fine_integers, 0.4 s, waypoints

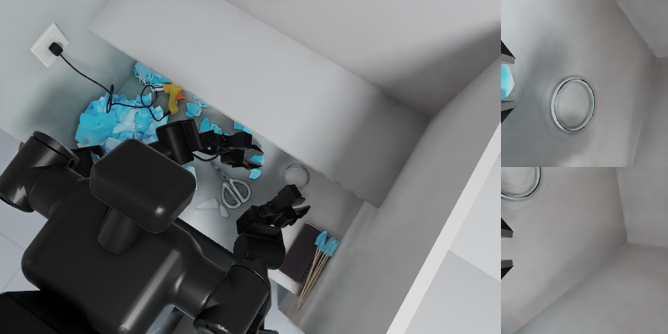R 329 -243 92, 63 -44 -64, -47 -87 14, 20. L 387 -46 52, 34 -68 -65, -90 -44 -1, 33. Camera 54 -233 1431, 21 13 -97, 54 -84 0
32870,-24267,9228,25195,-5450,11191,1963,38716,-4584,5191,21247,-13348,9901,3272

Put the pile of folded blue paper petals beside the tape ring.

32861,-24250,9216,25206,-5438,11174,2004,36102,-12428,4123,20687,-13835,9615,0
